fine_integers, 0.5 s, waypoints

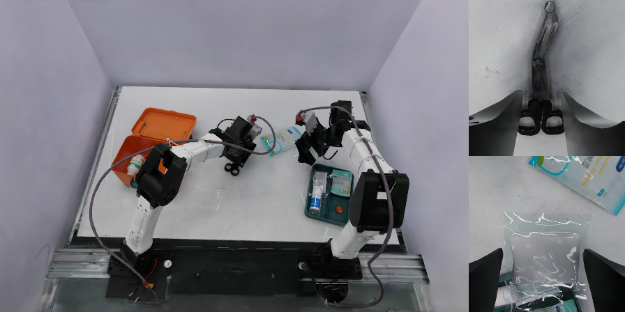R 375 -248 121, 35 53 -78, 82 -57 -1, 81. L 388 -11 26, 40 -30 -87, -59 -81 1, 39. Camera -165 0 978, 51 1 -86, 2 -100 0
37454,-24776,12128,-23830,-12506,-8397,8143,38760,-1067,2614,27435,-8919,7261,3943

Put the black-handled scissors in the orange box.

37411,-24732,11970,-23889,-12412,-8334,7048,38545,-559,1447,27714,-8781,7101,3970
